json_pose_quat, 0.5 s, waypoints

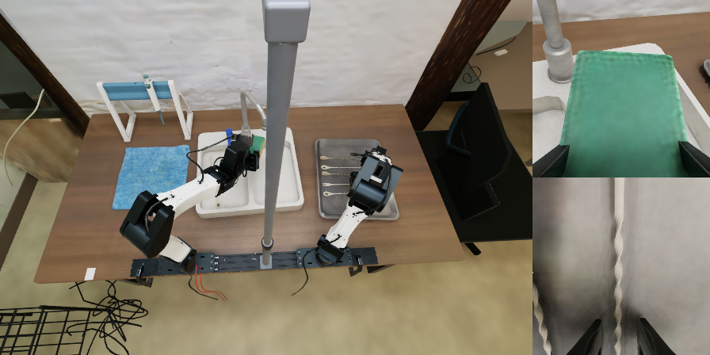R 259 -422 18, -2 1 -100, -100 2 2, 24. L 365 1 194, 78 -37 -50, -34 -93 17, 57. Camera -183 -19 999, 48 -3 -88, -5 -100 1
{"right": {"position": [0.259, -0.422, 0.018], "rotation": [0.002, 0.699, -0.715, -0.009], "gripper": 0.024}, "left": {"position": [0.365, 0.001, 0.194], "rotation": [0.157, 0.859, -0.109, 0.474], "gripper": 0.057}}

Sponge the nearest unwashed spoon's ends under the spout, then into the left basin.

{"right": {"position": [0.261, -0.422, 0.004], "rotation": [0.001, 0.699, -0.715, -0.008], "gripper": 0.000}, "left": {"gripper": 0.016}}
